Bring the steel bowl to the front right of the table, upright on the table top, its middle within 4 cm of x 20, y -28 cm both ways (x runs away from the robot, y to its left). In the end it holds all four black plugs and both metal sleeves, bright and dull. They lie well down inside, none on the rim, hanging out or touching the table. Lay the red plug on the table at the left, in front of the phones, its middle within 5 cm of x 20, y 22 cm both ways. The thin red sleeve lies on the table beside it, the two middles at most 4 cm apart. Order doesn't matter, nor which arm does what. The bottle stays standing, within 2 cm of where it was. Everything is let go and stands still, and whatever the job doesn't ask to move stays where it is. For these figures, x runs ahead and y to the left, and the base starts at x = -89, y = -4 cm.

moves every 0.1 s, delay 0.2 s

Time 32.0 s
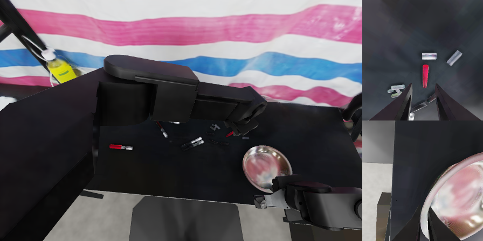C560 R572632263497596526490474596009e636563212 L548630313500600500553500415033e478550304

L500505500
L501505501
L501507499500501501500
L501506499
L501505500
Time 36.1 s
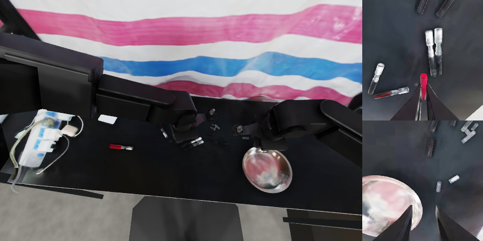C560 R561619298497600509500491600032e628566254 L502625305500600500527500404007e433541306

R499506522498503499500 L468499495500504501494
R498508510497503500500e497487520 L472498495500505501494e474495490
R501511505496503500500e500482519 L470498492500508500494e470496487
R509512506496502497500 L461498491499505500494
R512510504497504497500 L471499493
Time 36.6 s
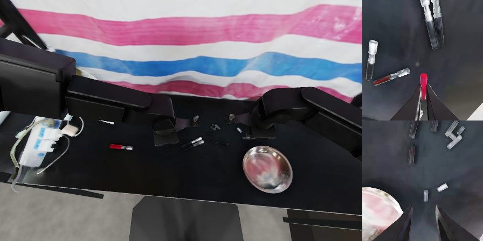C560 R558624307497600503504497600032e625563264 L489625302500600501515501401007e421537302

R508504502499502498500 L474500491500504501494
R503499501e504485509 L472498491500508500494
R503498501e504482510 L459498491499507501494e464492478
R508496502 L468498496501503501494e471498480
R510497501 L474500494500501499494
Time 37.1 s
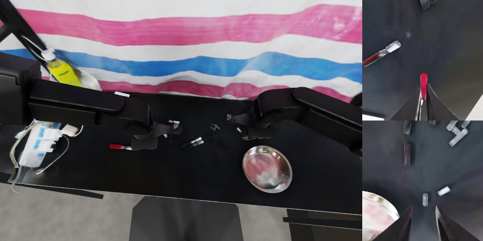C560 R559627308499600500506500600032e624560268 L474625299500600500505500400007e408534296

R505497501 L474503487498507499494
R502499499e503486507 L464504487498507500494
R502499499e503485508 L469503491499503502494e478498480
R502498500 L475506495500502502494e483502483
R498499500 L482511496500504499494
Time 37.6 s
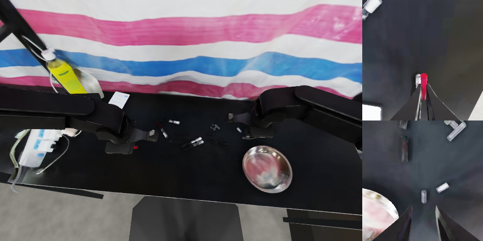C560 R561627308500600500507500600032e625557270 L458625296500600500496500400007e396531287

R497499500 L478515491498503500494
R498499500e500490507 L475513494499501502494
R499499501e500488508 L480511492498501502494
R502499501 L489512492e495509492
R502501499 L493513493e497511494
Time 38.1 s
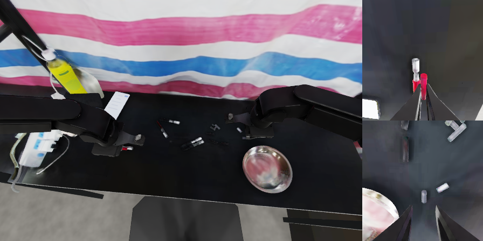C560 R560626308499600500506500600032e625554272 L450628296501600502489502401007e391531282

R501501498 L496512495
L496509499
Re500491506 L497509499
Re500490507 L497511496
R501498502 L498510496
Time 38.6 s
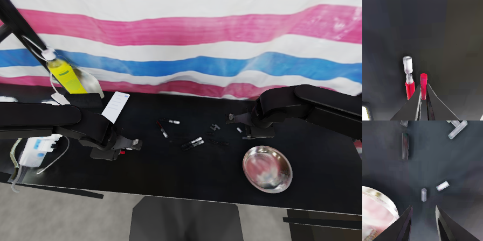C560 R561627308500600500506500600032e625552273 L447633294500600501488501401007e390534280

L500507496
L501504497
L502503497
L501503496
L501503496
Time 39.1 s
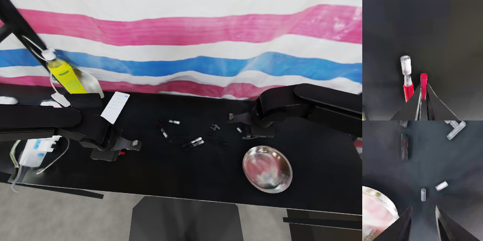C560 R561626308500600501506499600032e625551274 L447635294500600501489501401007e391535280

L501503497
L500502498
L499501498
L499500498
hold
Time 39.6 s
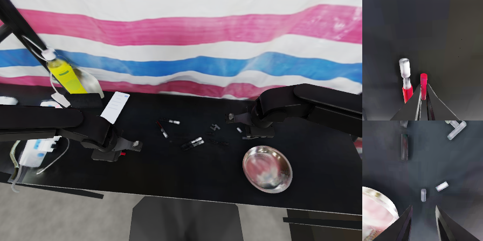C560 R561627308500600501506499600032e625550274 L447636294500600501489501401007e391535280

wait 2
R501505500500501500489 L500500499500500500514
R502511499500501500489 L500500499500500500511
R504516497499501500494 L500500499500500500509
R505520497
R505522496 L499487500
R501520496 L498475500
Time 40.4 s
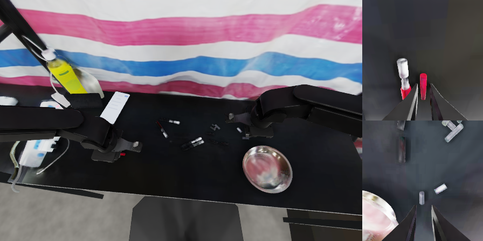C560 R561628309498600502507498600021e625551274 L447636294500600501489500401017e391535280

R499516497 L495464503500495499500
R496513497 L489458511503490499500
R494511498 L488460512504490499500e479479477
R494509497 L487464510503490498500
R494507497 L488470510503491498500
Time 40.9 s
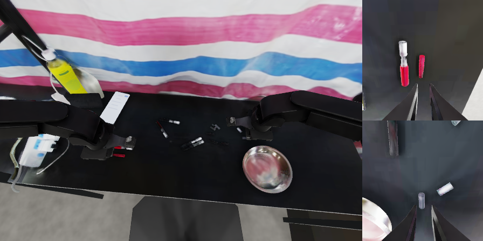C560 R563634309499600501509499600021e625552274 L443625292498600498497498400017e386529276

R495507497 L486474510503492499500
R494507497 L489478510503494499500
R494507497 L492482510502495499500
R495504497 L495483509502495499500
R499502499 L494484510503495500500
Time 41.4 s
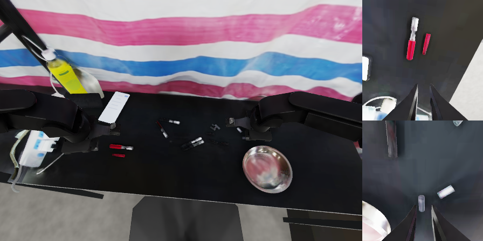C560 R563635309499600501508499600021e624553274 L436616293499600498511498401017e379523267

L495485509503494499500
L496486509503495499500
L496486508503495499500
L496486508503495499500
L497487508502496499500
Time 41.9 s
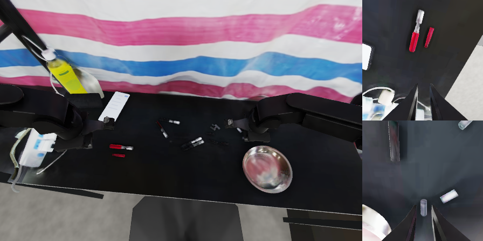C560 R562636308499600500508500600021e624554274 L433613294499600498519498402017e377521264

L500489508502498499500
L501491509503499499500
L500491508503499499500
L500492508
L500492507
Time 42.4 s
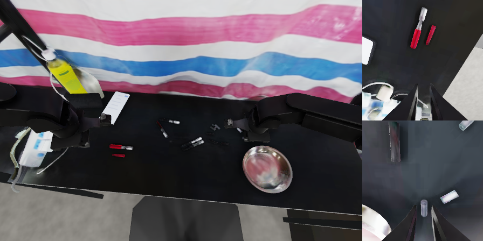C560 R562636308499600500508500600021e624554274 L432611294499600497523498403017e376520262

L501494505
L501496502
L500498501
L500499501
hold
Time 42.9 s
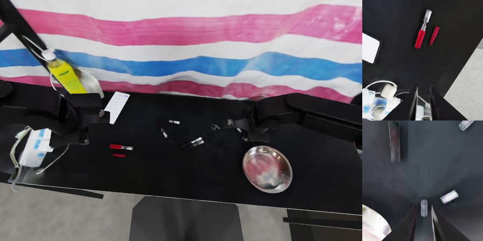C560 R562636308499600500508500600021e624554274 L432609295500600500523500403017e376519261

hold
R500501500500501500479
R500502500500501500479
R499501500500500500493
R500501500500500500494
R500490500500500500494
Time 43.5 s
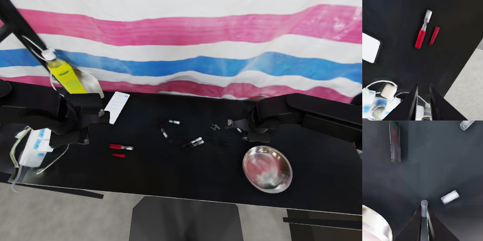C560 R562636308499600500508500600007e624554274 L432609295500600500523500403017e376519261

R500478500500501500494
R499461496
R501448494
R507457486504500501494
R506474473503500501494
R505485465
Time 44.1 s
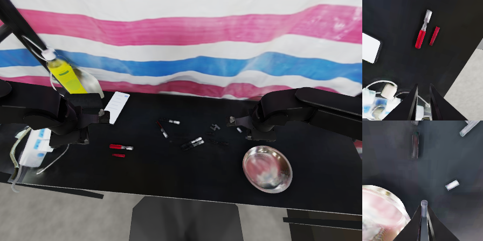C560 R562625304500600498509502600007e627550272 L432609295500600500523500403017e376519261

R505491461
R506493461e515487483
R506494459e514487483
R507497458
R506501459
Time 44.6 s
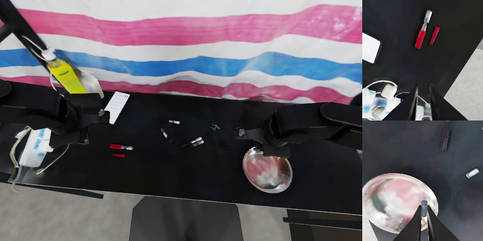C560 R563620289499600501510500600007e633546264 L432609295500600500523500403017e376519261

R506503458
R505510470
R503514482
R505516489
R505515492
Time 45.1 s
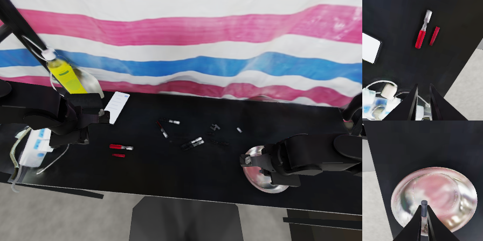C560 R565624274498600501508499600007e637547258 L432609295500600500523500403017e376519261

R505512495
R502510497
R500509499
R500509499
R501508499
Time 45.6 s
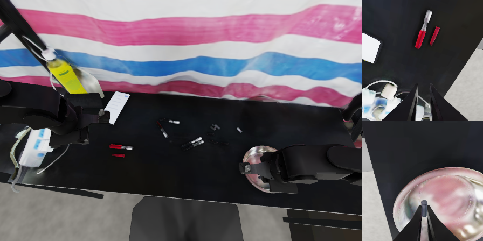C560 R566630272499600501508500600007e636549257 L432609295500600500523500403017e376519261

R501508499
R501508500
R500505499
R501502499
hold
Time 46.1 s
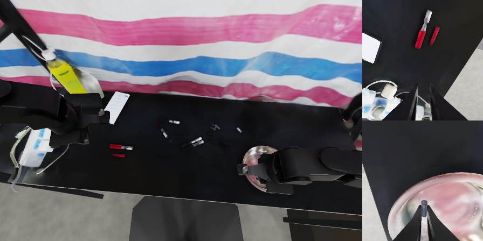C560 R566634272499600500508500600007e635551257 L432609295500600500523500403017e376519261

hold
hold
R501500499500501500515
R501500500500501500515
R501500499500500500513
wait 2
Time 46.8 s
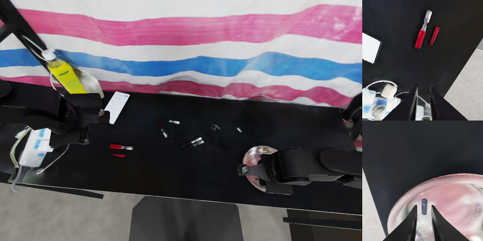C560 R566634271499600500509500600020e635551257 L432609295500600500523500403017e376519261

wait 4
R500491500
R500483501
R498471508501503500500
R498463516502507500500
R494466531503512502500
